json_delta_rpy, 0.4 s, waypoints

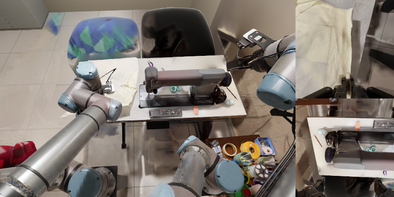R 371 -336 425, 49 -2 -87, 0 100 -2, 88. L 378 284 127, -2 10 -99, -98 -20 0, 9. Camera 2 41 889, 48 -3 -88, -5 -100 0

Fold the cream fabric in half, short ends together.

{"left": {"position": {"x": 72.9, "y": -1.3, "z": 91.1}, "rotation": {"roll": 5.2, "pitch": 1.2, "yaw": -4.8}, "grip": 0.00}}
